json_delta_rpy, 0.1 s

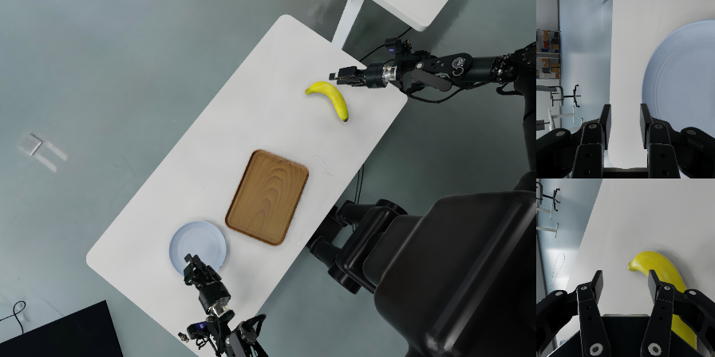R 472 -358 97, 74 29 -61, -43 -50 -76, 57. L 457 393 127, 87 -12 -48, -49 -7 -87, 29. Camera 375 137 909, 7 -10 -99, -78 -63 1

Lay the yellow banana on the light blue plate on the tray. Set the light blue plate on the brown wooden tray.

{"right": {"position": {"x": -6.4, "y": -0.2, "z": -5.1}, "rotation": {"roll": -3.2, "pitch": 1.5, "yaw": 2.3}}, "left": {"position": {"x": -12.0, "y": 0.3, "z": -4.5}, "rotation": {"roll": 0.7, "pitch": 2.3, "yaw": -0.4}, "grip": 0.32}}
